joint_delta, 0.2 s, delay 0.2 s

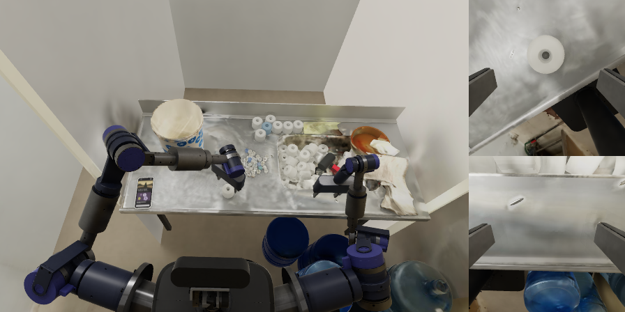R joints 125 -59 -75 -106 31 143 10, 424 -467 182, 5 2 -100, 2 -100 -1, 90. L joints -43 102 50 -81 -151 54 -31, 436 -16 250, 7 0 -100, -61 -79 -5, 90. Camera -105 -38 1377, 52 0 -85, 2 -100 2

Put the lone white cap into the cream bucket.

R496501502497501500500500 L563496501532530497501500
